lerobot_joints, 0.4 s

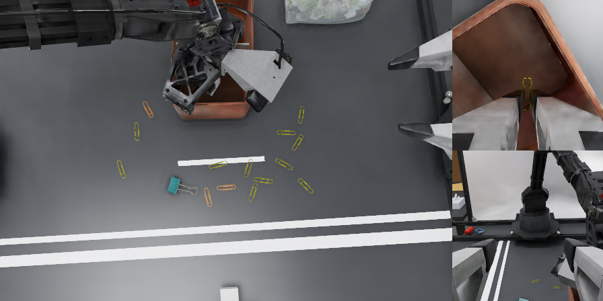R joints -1 -53 67 1 -16 0, -2 -179 329, 0 100 7, 100 0 -1, 57. L joints 16 28 -5 -1 67 50, 122 16 72, -1 1 -100, -83 56 1, 5. Camera -130 6 714, 21 -2 -98, -6 -100 1
{"right_j1.pos": -1.2, "right_j2.pos": -53.0, "right_j3.pos": 67.4, "right_j4.pos": 1.0, "right_j5.pos": -16.2, "right_j6.pos": -0.1, "right_grip.pos": 100, "left_j1.pos": 15.7, "left_j2.pos": 28.0, "left_j3.pos": -4.9, "left_j4.pos": -1.0, "left_j5.pos": 67.4, "left_j6.pos": 50.1, "left_grip.pos": 10}

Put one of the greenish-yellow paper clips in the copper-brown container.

{"right_j1.pos": -1.2, "right_j2.pos": -53.0, "right_j3.pos": 67.4, "right_j4.pos": 1.0, "right_j5.pos": -16.2, "right_j6.pos": -0.1, "right_grip.pos": 100, "left_j1.pos": 16.3, "left_j2.pos": 27.8, "left_j3.pos": -5.1, "left_j4.pos": -1.4, "left_j5.pos": 67.4, "left_j6.pos": 50.7, "left_grip.pos": 0}
